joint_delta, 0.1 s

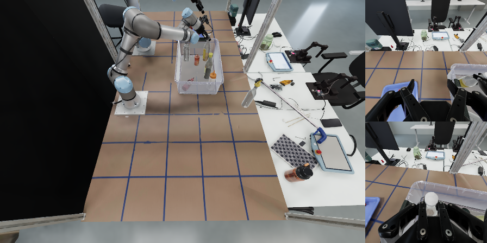R joints 126 -52 77 -156 -108 19, 665 179 221, 70 13 -71, 18 -98 0, 26. L joints -67 -87 -111 -35 76 18, 617 422 334, 64 1 -76, 1 -100 0, 88. Camera 436 -1116 995, -1 49 -87, 100 0 -1

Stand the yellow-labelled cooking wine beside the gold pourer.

R500497501503503502474
